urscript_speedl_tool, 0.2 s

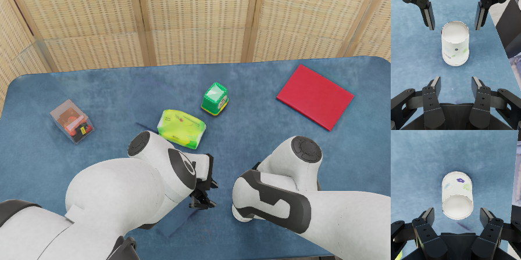R 151 996 350, -24 97 3, -13 0 -99, 70. L 45 1010 361, 54 84 -7, -13 0 -99, 48. Camera 1121, 0 87 49, 100 0 0

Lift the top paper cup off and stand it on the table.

speedl(in_tool([0.019, 0.001, 0.025, 0.00, 0.00, 0.00]), a=5) # right
rq_move(45) # right
speedl(in_tool([0.000, -0.002, 0.036, 0.00, 0.00, 0.00]), a=5) # left
rq_move(111) # left
